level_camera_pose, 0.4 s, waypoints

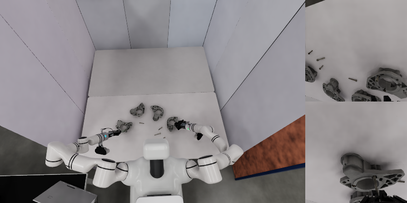R 177 1306 512, -53 73 43, -63 0 -78, 8. L -267 1243 427, 46 74 49, -89 40 23, 19. Camera 1386, -1 88 48, 100 1 0
R544826378447573543437500422008 L433811357546574549411540523019

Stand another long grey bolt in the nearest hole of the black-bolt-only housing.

R544828378447573543437500422000 L433811357546574549411540523020
